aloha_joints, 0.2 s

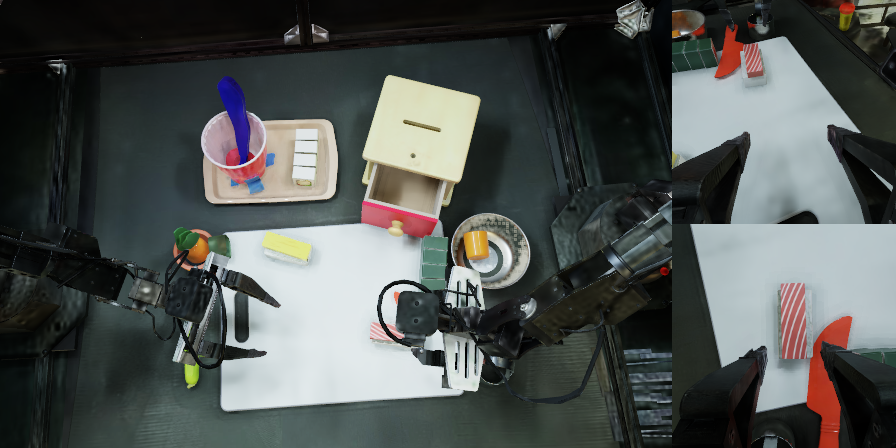R joints 30 -7 43 -37 35 68, -117 -132 83, 9 49 -87, 98 -17 0, 41. L joints -10 3 63 11 -46 -5, -93 83 86, -31 -88 -36, -95 33 1, 62. Camera -206 -20 882, 31 -1 -95, -7 -100 -1
[-0.166, 0.049, 1.098, 0.199, -0.801, -0.082, 1.00, 0.519, -0.123, 0.743, -0.637, 0.617, 1.194, 0.67]

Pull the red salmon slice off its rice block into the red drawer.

[-0.166, 0.049, 1.098, 0.199, -0.801, -0.082, 1.00, 0.512, -0.109, 0.755, -0.646, 0.602, 1.205, 0.67]
